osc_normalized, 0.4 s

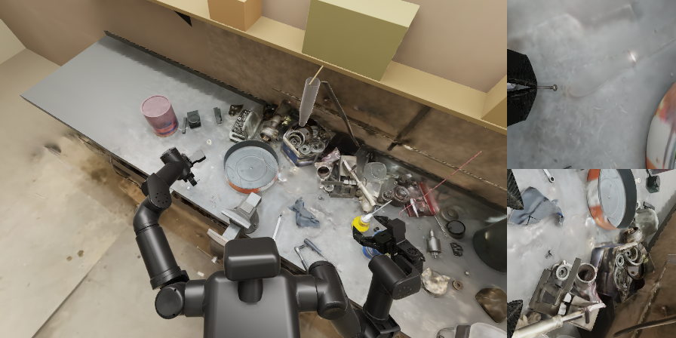R 267 -453 283, 77 26 -58, 36 -93 5, 95. L 590 296 45, 9 -10 -99, -83 -56 -2, 2. Camera -48 -15 1302, 49 -1 -87, -4 -100 -1

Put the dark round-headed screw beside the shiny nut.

[0.000, 0.000, 0.000, 0.000, 0.000, 0.000, -1.00, 0.089, 0.083, -0.073, -0.055, -0.015, 0.241, 1.00]
